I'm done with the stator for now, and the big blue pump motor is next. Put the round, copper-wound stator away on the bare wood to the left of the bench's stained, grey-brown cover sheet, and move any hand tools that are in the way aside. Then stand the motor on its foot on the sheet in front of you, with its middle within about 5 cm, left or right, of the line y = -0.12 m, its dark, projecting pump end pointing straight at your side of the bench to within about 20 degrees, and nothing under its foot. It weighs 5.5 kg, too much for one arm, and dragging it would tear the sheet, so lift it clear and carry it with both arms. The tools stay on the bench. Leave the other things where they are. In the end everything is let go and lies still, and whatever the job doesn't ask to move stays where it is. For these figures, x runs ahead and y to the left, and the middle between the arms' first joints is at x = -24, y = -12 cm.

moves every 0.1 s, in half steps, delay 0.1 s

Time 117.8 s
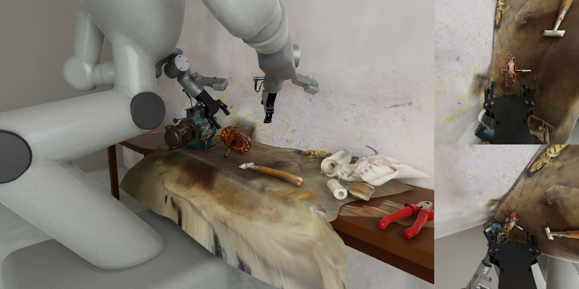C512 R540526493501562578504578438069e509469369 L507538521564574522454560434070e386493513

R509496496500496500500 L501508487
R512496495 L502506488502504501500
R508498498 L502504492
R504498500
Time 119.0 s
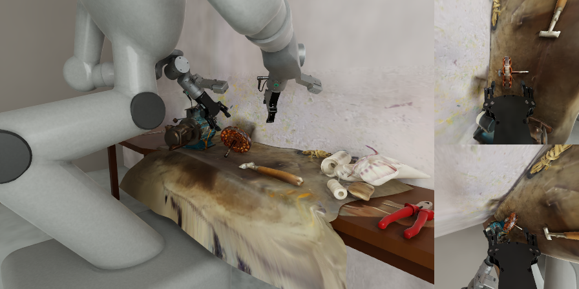C512 R542526492500562578505578438069e510468369 L507540518563574522452560436070e387494512

L522526510500496500500
L520520509
L521524507
L520524509
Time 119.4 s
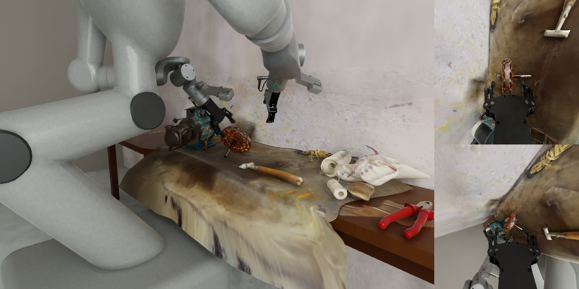C512 R542526492500562578505578438069e510468369 L512546520563574523453560436070e392495511

L512512507
L510510506
L511512504
L510512506
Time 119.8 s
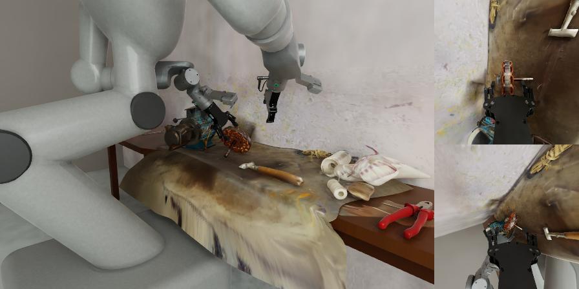C512 R542526492500562578505578438069e510468369 L515549521563574523453560436070e394495510

L509508505
L509508505
L510508503
L510510503
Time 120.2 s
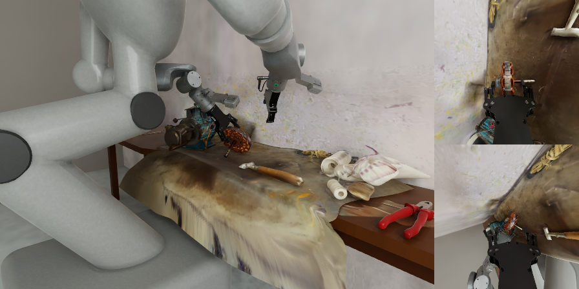C512 R542526492500562578505578438069e510468369 L516551522563574523453560436070e396495510

L507506504
L503502504497500501460
L502498501498500499460e501500510
L501498503500500500460
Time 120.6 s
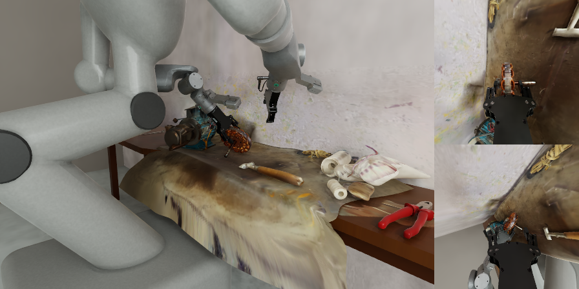C512 R542526492500562578505578438069e510468369 L518552522563574522453560435047e397496510

L499500502502500501462
L497500501500500500470
L497500501500500500470
L498500499500500500470
